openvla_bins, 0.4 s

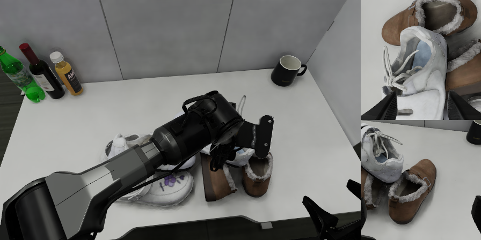R 308 153 456, -27 -45 85, 95 -25 17, 101. L 116 50 542, 28 25 93, -24 95 -18, 48. Camera 712, 0 -54 -84

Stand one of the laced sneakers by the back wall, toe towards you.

128 128 128 128 128 128 255 137 134 129 128 131 136 119
